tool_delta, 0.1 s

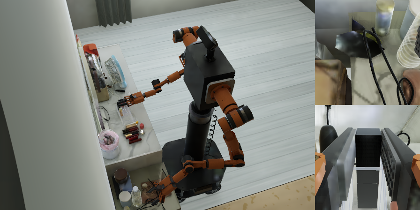R -291 1761 1536, -92 7 -38, -38 0 93, 19. L -43 1775 789, -69 68 -24, -30 3 95, 72. Base. Camera 1839, 0 76 66, 100 0 0

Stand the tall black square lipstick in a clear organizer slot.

R502500501500500500514 L500500500 B500500500
